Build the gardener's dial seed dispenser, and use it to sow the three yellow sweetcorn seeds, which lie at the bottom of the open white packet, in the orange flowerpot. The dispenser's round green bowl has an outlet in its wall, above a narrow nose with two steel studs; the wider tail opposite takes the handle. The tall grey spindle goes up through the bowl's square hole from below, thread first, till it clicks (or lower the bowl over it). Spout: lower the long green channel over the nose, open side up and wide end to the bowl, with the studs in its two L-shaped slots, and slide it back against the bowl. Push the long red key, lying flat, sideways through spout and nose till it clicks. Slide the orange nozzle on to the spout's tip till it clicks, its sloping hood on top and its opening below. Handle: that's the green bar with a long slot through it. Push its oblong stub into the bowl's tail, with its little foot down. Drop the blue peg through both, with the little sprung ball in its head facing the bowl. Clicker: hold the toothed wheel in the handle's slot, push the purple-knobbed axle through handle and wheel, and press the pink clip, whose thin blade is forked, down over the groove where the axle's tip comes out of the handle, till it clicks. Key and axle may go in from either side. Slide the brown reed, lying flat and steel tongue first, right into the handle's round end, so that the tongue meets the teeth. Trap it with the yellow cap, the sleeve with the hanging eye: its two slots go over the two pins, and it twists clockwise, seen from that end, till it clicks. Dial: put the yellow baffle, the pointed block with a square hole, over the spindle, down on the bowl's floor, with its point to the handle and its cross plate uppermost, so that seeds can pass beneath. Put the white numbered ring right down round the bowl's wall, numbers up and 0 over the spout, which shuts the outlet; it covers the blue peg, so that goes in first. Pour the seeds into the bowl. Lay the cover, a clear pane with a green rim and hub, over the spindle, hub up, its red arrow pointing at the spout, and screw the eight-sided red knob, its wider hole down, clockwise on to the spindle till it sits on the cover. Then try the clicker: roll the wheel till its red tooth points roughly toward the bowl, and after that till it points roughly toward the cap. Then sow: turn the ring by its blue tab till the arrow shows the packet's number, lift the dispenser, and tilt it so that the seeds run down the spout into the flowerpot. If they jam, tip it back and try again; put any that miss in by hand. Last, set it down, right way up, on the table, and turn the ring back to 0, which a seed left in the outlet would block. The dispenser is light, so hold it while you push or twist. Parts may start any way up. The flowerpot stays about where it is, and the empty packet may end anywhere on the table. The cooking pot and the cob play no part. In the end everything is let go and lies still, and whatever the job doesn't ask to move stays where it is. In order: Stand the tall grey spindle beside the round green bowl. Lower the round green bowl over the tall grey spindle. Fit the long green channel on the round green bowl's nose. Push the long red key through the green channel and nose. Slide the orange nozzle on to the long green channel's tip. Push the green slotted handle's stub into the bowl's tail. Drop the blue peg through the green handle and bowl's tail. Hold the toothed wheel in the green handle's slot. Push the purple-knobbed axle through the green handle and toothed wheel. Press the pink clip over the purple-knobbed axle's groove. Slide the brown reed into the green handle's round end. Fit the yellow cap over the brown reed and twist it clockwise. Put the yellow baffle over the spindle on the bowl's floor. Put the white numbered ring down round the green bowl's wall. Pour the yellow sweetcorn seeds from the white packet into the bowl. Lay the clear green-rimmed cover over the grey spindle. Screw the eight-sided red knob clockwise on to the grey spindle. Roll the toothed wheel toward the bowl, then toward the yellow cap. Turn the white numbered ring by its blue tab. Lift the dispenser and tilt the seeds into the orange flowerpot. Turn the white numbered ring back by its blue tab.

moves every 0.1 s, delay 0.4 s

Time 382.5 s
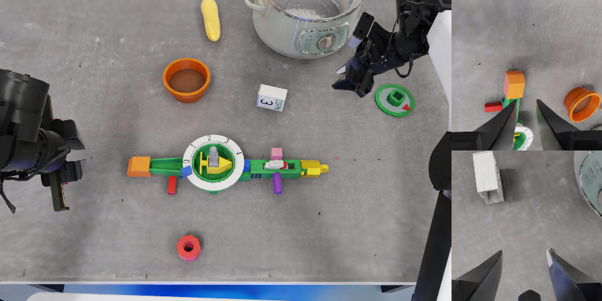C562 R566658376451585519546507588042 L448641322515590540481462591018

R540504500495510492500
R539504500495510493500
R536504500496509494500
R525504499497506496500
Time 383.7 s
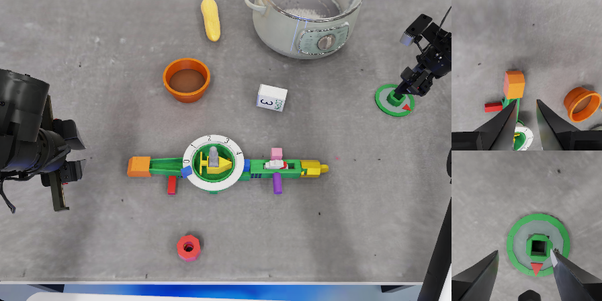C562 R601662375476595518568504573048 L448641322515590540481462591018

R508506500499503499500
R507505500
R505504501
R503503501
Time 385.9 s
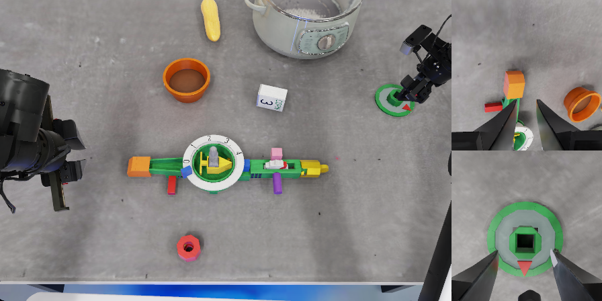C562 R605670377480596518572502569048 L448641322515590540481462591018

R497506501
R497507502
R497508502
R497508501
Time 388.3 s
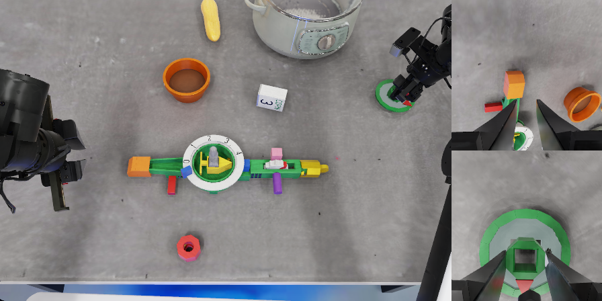C562 R603672379481597518574501568034 L448641322515590540481462591018

R496493494499524499490
R496493494499525499490
R496494494499525499490
R496494494500525498490
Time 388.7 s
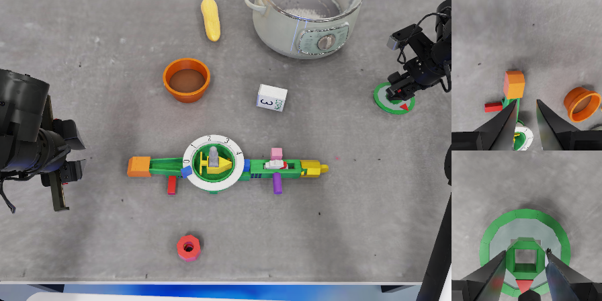C562 R599669374487598516588504547034 L448641322515590540481462591018

R496494494500525498490
R496494495500525498490
R497494495501525498490
R497494494501525498490
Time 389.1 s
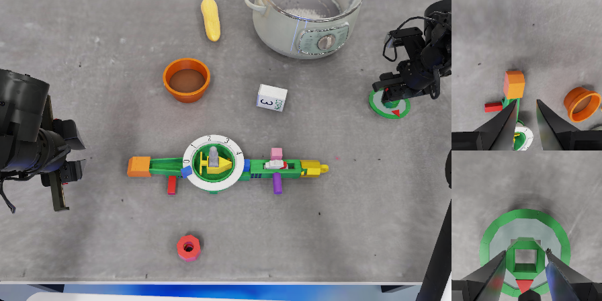C562 R596669370493599515598504520034 L448641322515590540481462591018

R497494494502525498490
R497494494502525498490
R497494494502525497490
R497494494503525497490
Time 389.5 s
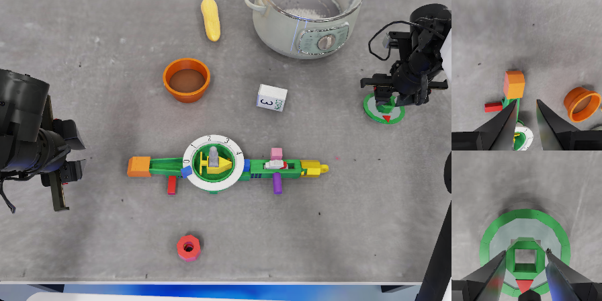C562 R593669367498599515600503496034 L448641322515590540481462591018

R497494494503525497490
R498494494504525497490
R498494494504525497490
R498494494504525497490
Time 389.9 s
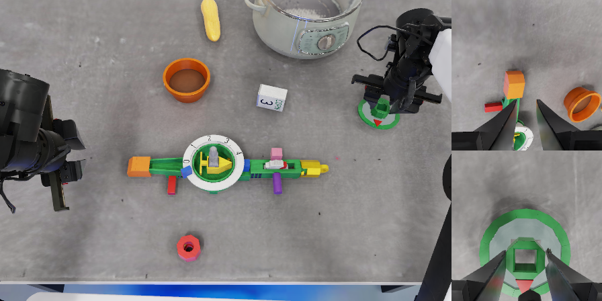C562 R589669363505599514593500464034 L448641322515590540481462591018

R498495494505525497490
R498496494505525496490
R498497495505524496490
R502496497504517497490
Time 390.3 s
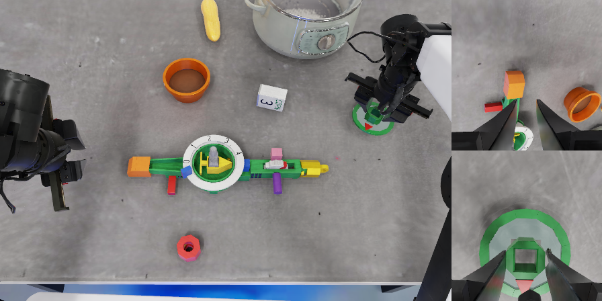C562 R585670360511598513580499440034 L448641322515590540481462591018

R505497499503511497490
R506499501503508497490
R505501500503506497490
R504502500502506497490
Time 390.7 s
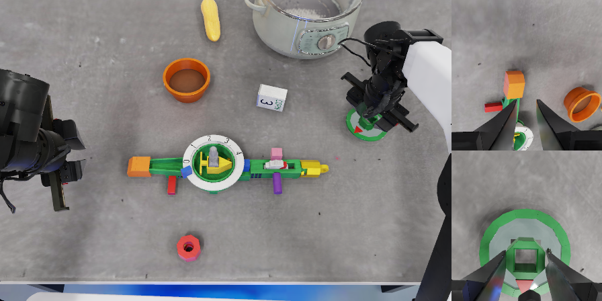C562 R581671357517598512561499421034 L448641322515590540481462591018

R505501501502506497490
R505500502503505497490
R506499501502504497490
R506497501501503497490
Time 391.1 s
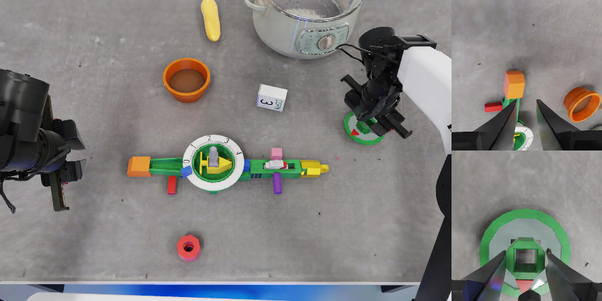C562 R581673356519597512555500417034 L448641322515590540481462591018

R507495502501502498490
R506495502501502498490
R506495501
R506495501
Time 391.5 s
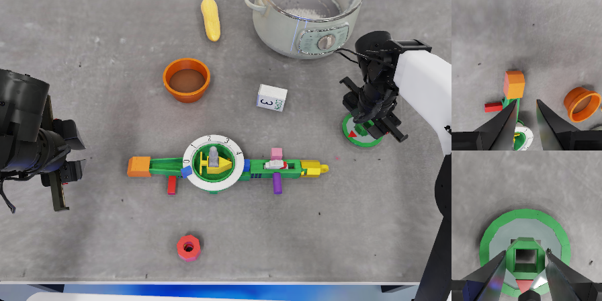C562 R580674356520597513552501414034 L448641322515590540481462591018

R506495501
R506495501
R506495501
R506495501
R506496501
R505497501
R502498501
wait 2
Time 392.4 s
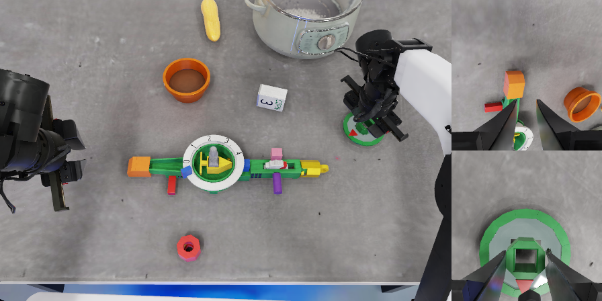C562 R581674357521597513551501414034 L448641322515590540481462591018

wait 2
R500502500
R500505499
R500508499500499499490
R500506500
R500506501
R499508501
